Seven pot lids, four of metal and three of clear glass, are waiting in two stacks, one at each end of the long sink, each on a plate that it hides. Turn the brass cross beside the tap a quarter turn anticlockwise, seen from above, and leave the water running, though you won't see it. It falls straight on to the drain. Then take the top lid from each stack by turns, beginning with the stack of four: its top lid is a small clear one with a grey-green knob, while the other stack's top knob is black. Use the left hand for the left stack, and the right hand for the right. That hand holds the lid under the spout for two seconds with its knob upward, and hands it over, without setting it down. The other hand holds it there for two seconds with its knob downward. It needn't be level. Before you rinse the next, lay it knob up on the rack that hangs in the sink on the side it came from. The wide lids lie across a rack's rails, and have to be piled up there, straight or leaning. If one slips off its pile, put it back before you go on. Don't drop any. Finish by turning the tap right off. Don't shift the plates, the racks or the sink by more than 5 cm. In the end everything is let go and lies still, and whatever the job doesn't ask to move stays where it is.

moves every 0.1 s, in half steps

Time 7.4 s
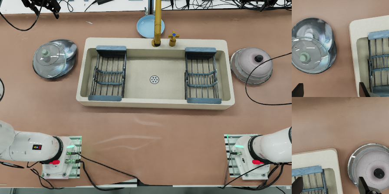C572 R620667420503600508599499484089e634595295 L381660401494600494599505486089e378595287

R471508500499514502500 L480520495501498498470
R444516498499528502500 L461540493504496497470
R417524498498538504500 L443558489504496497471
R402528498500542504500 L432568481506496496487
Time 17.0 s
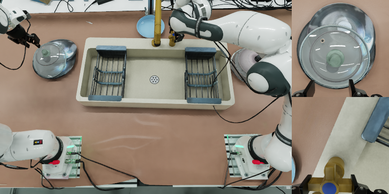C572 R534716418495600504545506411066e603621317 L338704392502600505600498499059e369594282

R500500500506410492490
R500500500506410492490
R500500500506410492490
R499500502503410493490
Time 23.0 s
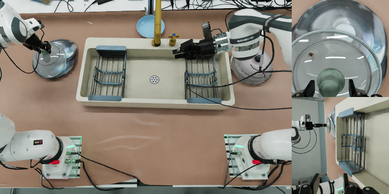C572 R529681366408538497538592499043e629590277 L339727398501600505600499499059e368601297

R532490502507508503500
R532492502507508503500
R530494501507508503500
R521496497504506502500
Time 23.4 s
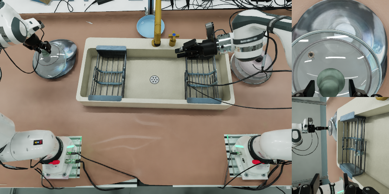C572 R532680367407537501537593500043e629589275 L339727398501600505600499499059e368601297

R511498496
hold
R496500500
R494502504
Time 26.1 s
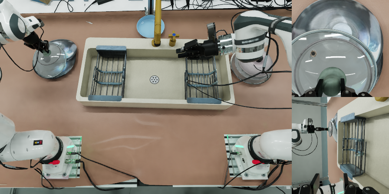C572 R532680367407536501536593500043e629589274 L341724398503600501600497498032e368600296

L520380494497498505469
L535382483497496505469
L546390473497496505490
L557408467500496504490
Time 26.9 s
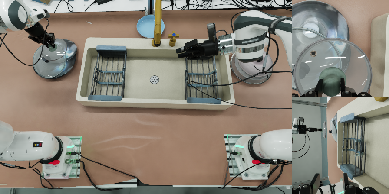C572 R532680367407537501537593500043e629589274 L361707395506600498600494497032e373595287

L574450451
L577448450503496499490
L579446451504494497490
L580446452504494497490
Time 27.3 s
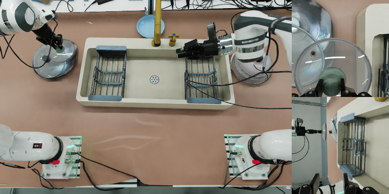C572 R532680367407537501537593500043e629589274 L374704391508600498600492496032e375593281

L580446452504494497490
L579446453504494497490
L581448454504494497490
L579448455504494497490
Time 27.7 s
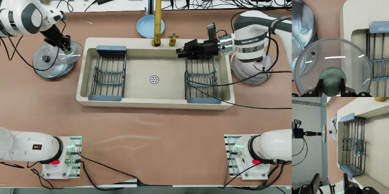C572 R532680367407537501537593500043e629589274 L387701386510599498599490496032e377592276

L579450455504492497490
L579450455504492495490
L579450455504494495490
L577450454504494497490
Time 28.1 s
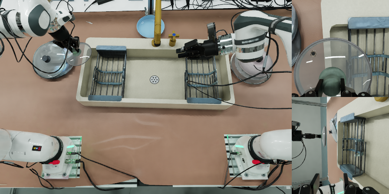C572 R532680367407537501537593500043e629589274 L401698382513599497599487496032e378591272

L576450456504494497490
L576448456504494497490
L576450456504492497490
L575450458504492497490
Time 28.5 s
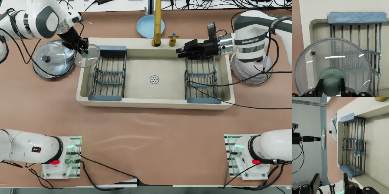C572 R532680367407537501537593500043e629589274 L415695378516599497599484496032e380590269

L575450458504492497490
L574452460504494495490
L574454460504494495490
L574456464504494495490
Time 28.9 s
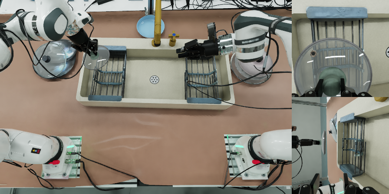C572 R533680367407537501537593500043e629589274 L428692373519598497598481496032e381590267

L575458467504494495490
L579462473505492494490
L582464481506492492490
L582468490507492490490
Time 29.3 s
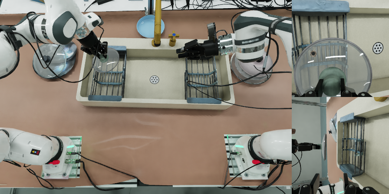C572 R533680367407537501537593500043e629589274 L442691368523597496597477497032e382590266

L584472495507492490490
L586478501505492489490
L588484506503494488490
L592488510503494488490
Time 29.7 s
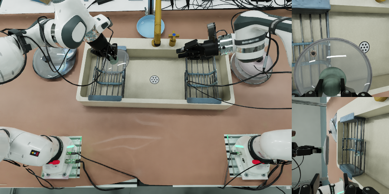C572 R533680367407537501537593500043e629589274 L455691366529596497596471497032e384590266

L594488516504494486490
L597486519504494486490
L600484518502494486490
L600482518502494486490
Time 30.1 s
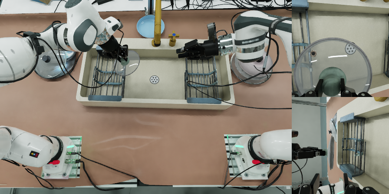C572 R533680367407537501537593500043e629589274 L469693366535594497594465497032e386591271

L600480518502494486490
L600482518502494486490
L601482517502494486490
L574478517502494490490
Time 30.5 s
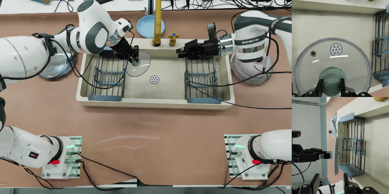C572 R533680367407537501537593500043e629589274 L482694365541591497591459497032e390593276

L569478517502492490490
L562474518502492490490
L562472518502494490490
L548472516502494492490
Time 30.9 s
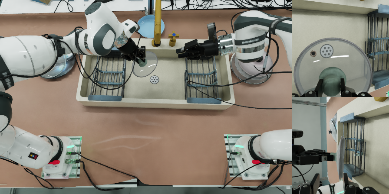C572 R533680367407537501537593500043e629589274 L491695365544590497590456497032e392594280

L543472516502494492490
L538472518503494493490
L536472517503494493490
L535470514503494495490
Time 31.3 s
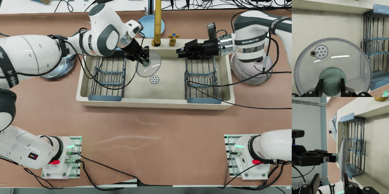C572 R533680367407537501537593500043e629589274 L495696366546589497589454498032e394595282

L533470514503494495490
L533470515503494495490
L532470517503494493490
L530470516503494495490
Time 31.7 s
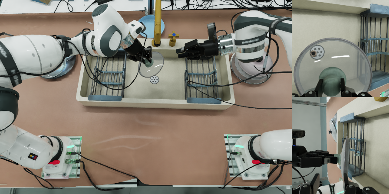C572 R533680367407537501537593500043e629589274 L498696366547588497588452498032e395596283

L524470516503494495490
L519468516503494495490
L515468516502494496490
L511468514504494497490
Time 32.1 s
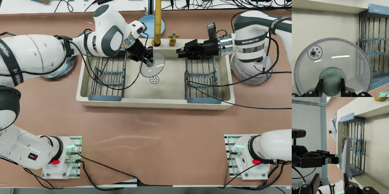C572 R533680367407537501537593500043e629589274 L500696366548588497588452498032e395597284

L511468514504494497490
L511468514504494497490
L508470511
L503478508
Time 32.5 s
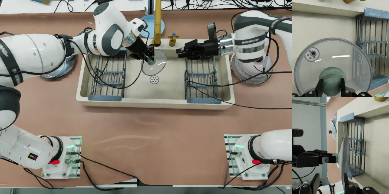C572 R533680367407537501537593500043e629589274 L502693367550587498587450499032e395597284

L496488503
L491496500
L490500498
L490500498
L490500498
L490502498
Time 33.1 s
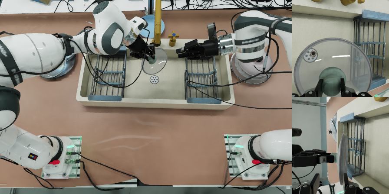C572 R533680367407537501537593500043e629589274 L502692368550587499587450500032e395597284

L490502498
L491504496
L494504495
L494504495
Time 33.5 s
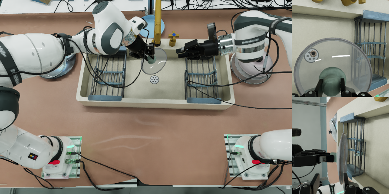C572 R533680367407537501537593500043e629589274 L501692368550587499587450500032e395596283

L497502496
hold
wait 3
R476510500 L498500499499500488490
R453518500 L495502497500500478490
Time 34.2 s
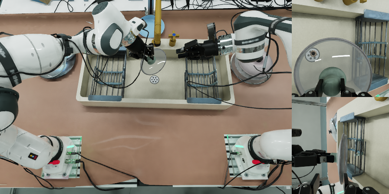C572 R532680366407537501537593500043e629589274 L501692367550586499586450500032e394596283

R432528503 L494502495500502467490
R416534509 L489504495502502463490
R412536518 L492502494502502472490
R414536523 L497498496503500484490
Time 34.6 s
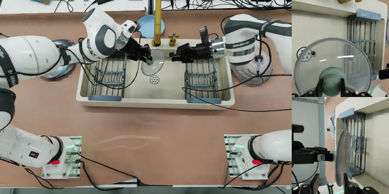C572 R523683363408539500539592500043e628590276 L499693367562579498579438500032e393595282

R425532529 L503492499502500490490
R433528530502502505500 L511488501503500493490
R451520530502502505500 L511490501502500492490
R464514529502502505500 L510492502502500492490
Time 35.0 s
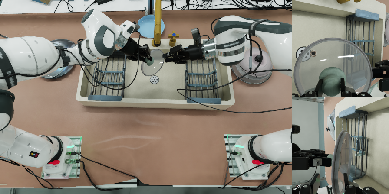C572 R517686364408539500539592500043e626591282 L499693366563577498577437500032e392595281

R475510526502504505500 L505496503503500495490
R478508523502504505500 L504498502
R481506522
R480506519
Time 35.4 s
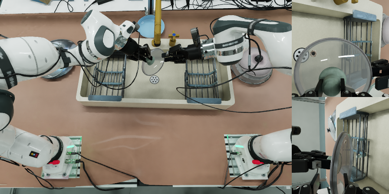C572 R516686365407538501538593500043e626592284 L499692367565576499576435499032e392595281

R483508518501502503460
R487506514499502502460
R493504510499500502460
R499500506499500502475
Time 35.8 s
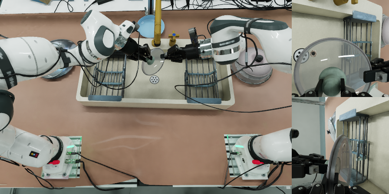C572 R514688367407537502537593500014e625593287 L499692367565576499576435500032e392595281

R499494502501500503487
R500492500499500502487 L504498495
R502490501499500502487 L504498495
R502490501 L504498495
R502490501 L504498495
